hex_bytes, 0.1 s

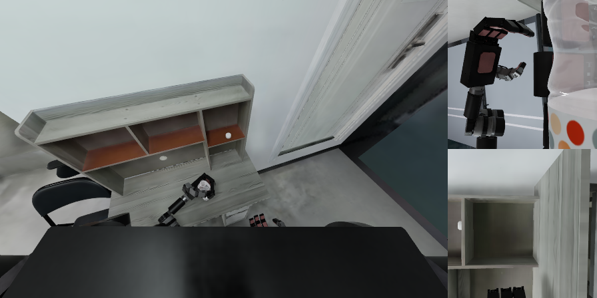R 247 866 169, 54 35 77, -80 49 34, 82, tips -29 90 163, -3 174 197, -8 199 174, -6 218 145. L -58 777 291, 58 -81 3, -76 -56 -33, 0, tips -19 -101 153, -24 -94 117, -32 -109 91, -30 -130 68. Base. Camera 1265, 0 79 61, 100 1 0

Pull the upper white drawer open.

87A8888628008008004D1800800800800800800800800800800800800800800800800800800FFF800800800800800800800800800800800800800800800
